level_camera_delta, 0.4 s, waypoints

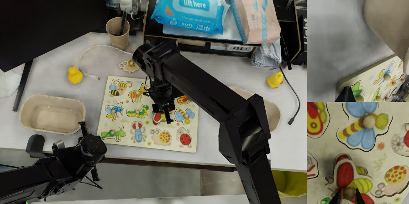R 38 806 331, 4 99 -12, 22 -13 -97, 11. L -143 831 242, 16 76 63, -15 -61 78, 0. Camera 850, 2 91 40, 100 -2 0

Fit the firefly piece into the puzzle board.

R497514500500500499489 L495509492495501503500
